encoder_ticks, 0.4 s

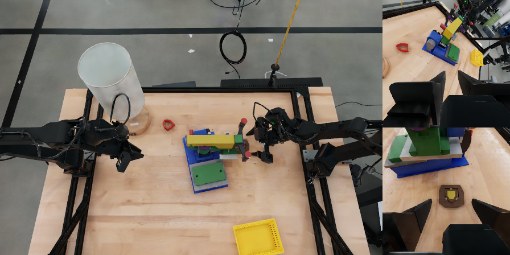R joints -35 76 14 11 -24 -26, 99 -205 33, 0 69 -72, 100 -1 -1, 79. L joints 4 45 39 -35 2 -38, 1 199 213, -1 -76 -65, -77 -41 49, 22. Camera -271 15 1049, 40 1 -92, 1 -100 -1
1648,2918,2207,2175,1776,1748,79,2089,2557,2496,1645,2071,1621,22

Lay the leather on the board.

1676,2999,2214,2257,1797,1767,80,2083,2556,2498,1645,2067,1619,23
